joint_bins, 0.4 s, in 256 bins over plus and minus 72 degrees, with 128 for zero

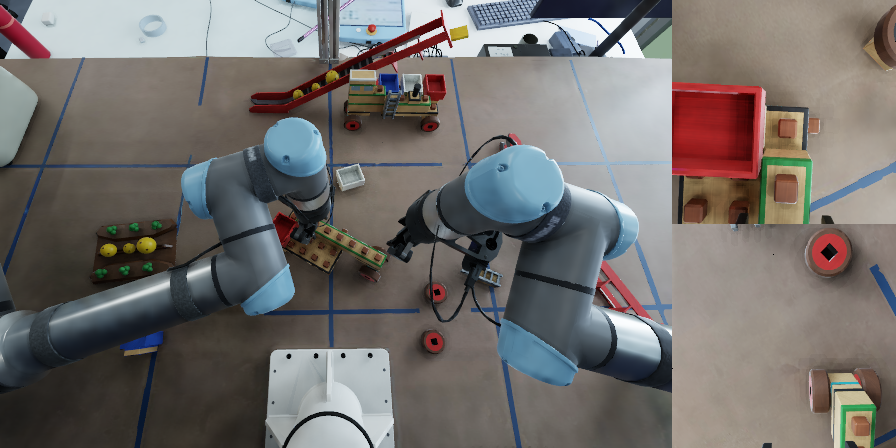R joints 25 -68 118 -87 103 -163, 345 -144 151, 12 17 -98, -85 53 -1, 52. L joints -27 -136 -88 -91 -110 -132, 391 26 78, -2 -4 -100, 86 -52 0, 52. Camera 184 -5 699, 32 -2 -95, -3 -100 1

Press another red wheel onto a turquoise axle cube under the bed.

128 128 128 128 128 128 150 128 128 128 128 128 128 0
